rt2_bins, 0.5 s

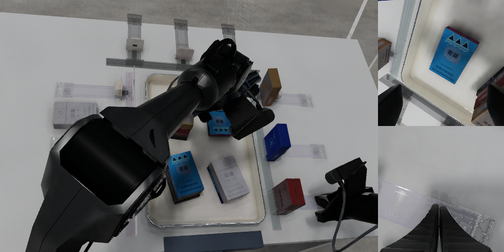R 173 -278 17, 37 11 -92, 35 -94 2, 0. L 352 -36 124, 26 -31 -91, -35 85 -39, 78. Camera -8 199 719, 45 -23 -87, -9 -97 21

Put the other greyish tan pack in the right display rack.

0 128 128 128 127 129 128 255 113 165 124 179 102 85 58
